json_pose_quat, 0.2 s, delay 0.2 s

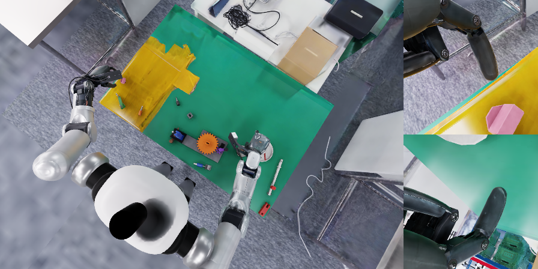R 552 -224 98, 33 -6 -94, 94 1 33, 61, tips 90 121 71, 57 146 147, 33 96 74, 11 104 76, -12 113 68. L 371 594 81, 22 -31 -92, -90 -42 -8, 55, tips 54 -119 103, 2 -149 153, -10 -96 73, -31 -98 75, -50 -97 68. Camera 291 -68 1117, 11 7 -99, 59 -80 1
{"right": {"position": [0.552, -0.224, 0.098], "rotation": [0.140, 0.698, 0.695, 0.097], "gripper": 0.061, "thumb": [0.090, 0.121, 0.071], "index": [0.057, 0.146, 0.147], "middle": [0.033, 0.096, 0.074], "ring": [0.011, 0.104, 0.076], "little": [-0.012, 0.113, 0.068]}, "left": {"position": [0.371, 0.594, 0.081], "rotation": [0.071, 0.823, -0.534, 0.182], "gripper": 0.055, "thumb": [0.054, -0.119, 0.103], "index": [0.002, -0.149, 0.153], "middle": [-0.010, -0.096, 0.073], "ring": [-0.031, -0.098, 0.075], "little": [-0.050, -0.097, 0.068]}}

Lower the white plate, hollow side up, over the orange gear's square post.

{"right": {"position": [0.531, -0.312, 0.060], "rotation": [0.081, 0.828, 0.553, 0.053], "gripper": 0.067}, "left": {"gripper": 0.058, "thumb": [0.054, -0.120, 0.102], "index": [0.002, -0.148, 0.153]}}
